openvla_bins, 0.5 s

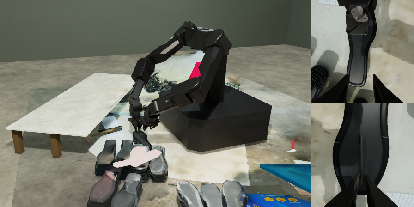R -117 184 1905, 6 98 20, -91 14 -39, 14. L -47 153 1745, -21 68 71, 91 -14 40, 39. Camera 891, 0 -94 -34

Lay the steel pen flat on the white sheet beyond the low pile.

130 96 161 131 136 129 116 128 128 128 128 128 128 102
